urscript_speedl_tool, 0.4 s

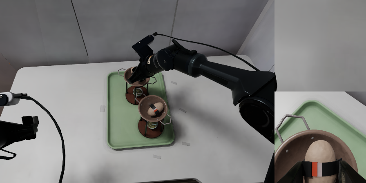R 4 540 457, -40 81 43, 72 -1 69, 38. L -313 437 199, -10 73 67, 99 0 15, 99. Camera 699, 0 83 56, 100 0 0

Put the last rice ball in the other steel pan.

speedl(in_tool([-0.007, -0.001, 0.007, 0.01, 0.00, -0.01]), a=5) # right
rq_move(126) # right
speedl(in_tool([0.000, 0.000, 0.000, 0.00, 0.00, 0.00]), a=5) # left
rq_move(0) # left
